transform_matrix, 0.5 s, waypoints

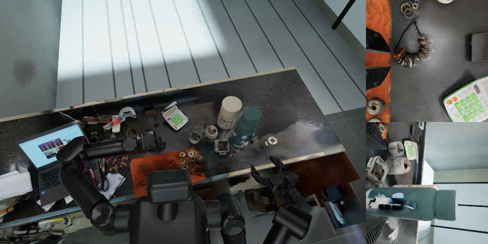R 270 -434 226, 89 39 -24, 41 -91 0, 103. L 398 67 84, 23 -10 -97, 15 -98 14, 23. Camera -93 -48 1276, 48 -2 -87, -3 -100 0
right matrix: 0.224 0.406 0.886 0.270 0.098 -0.914 0.394 -0.434 0.970 -0.002 -0.244 0.226; gripper: 0.103
left matrix: 0.961 0.154 0.229 0.398 0.180 -0.978 -0.100 0.067 0.208 0.138 -0.968 0.084; gripper: 0.023

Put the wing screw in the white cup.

left matrix: 0.947 0.099 0.306 0.399 0.110 -0.994 -0.020 0.198 0.302 0.053 -0.952 0.067
